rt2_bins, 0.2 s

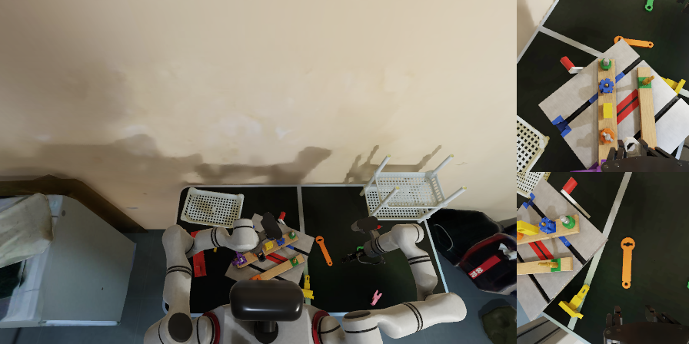R 265 -336 152, -1 33 -94, 38 -87 -31, 41. L 275 13 206, 7 -15 -99, -90 -44 0, 25. Camera -12 21 1329, 50 0 -87, 0 -100 0

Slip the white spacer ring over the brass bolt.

0 128 128 128 128 128 128 87 131 106 132 128 128 128 255
